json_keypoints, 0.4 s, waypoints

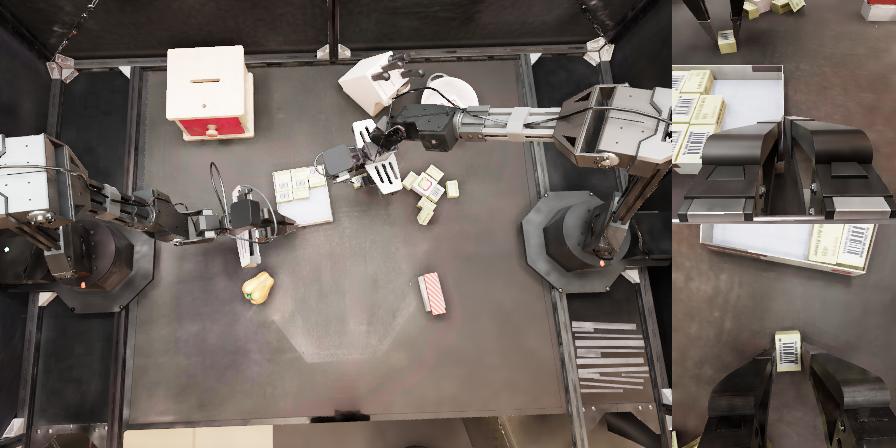R 145 -49 22, -12 29 -95, 94 33 -1, 19. L 53 95 28, 10 -90 -42, -99 -11 1, 1. Camera -146 15 917, 22 -1 -98, -4 -100 0
{"right": {"points": [159.6, -83.7, 135.9, 127.1, -55.1, 22.3, 163.9, -42.2, 21.8]}, "left": {"points": [41.3, 203.2, 78.5, 42.6, 94.1, 27.6, 63.1, 96.3, 27.4]}}

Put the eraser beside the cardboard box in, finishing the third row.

{"right": {"points": [132.1, -72.6, 171.9, 117.4, -32.9, 58.9, 142.0, -26.1, 61.0]}, "left": {"points": [41.2, 203.2, 78.5, 42.6, 94.1, 27.6, 62.5, 96.3, 27.4]}}
